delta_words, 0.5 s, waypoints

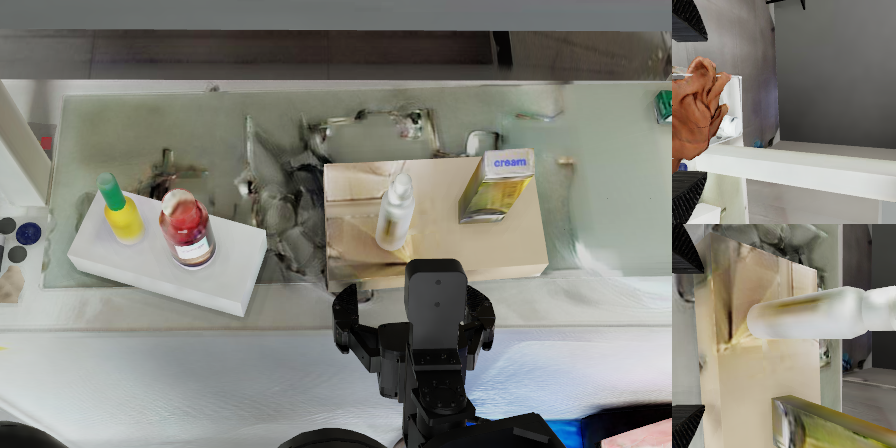R 100 846 295, -2 65 76, 100 0 3, 105. L -440 693 247, 13 27 95, 99 -1 -13, 105. Camera 857, 3 92 40, 100 -3 0

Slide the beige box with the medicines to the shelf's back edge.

R left 9 up 2 away 39 tipaway 0
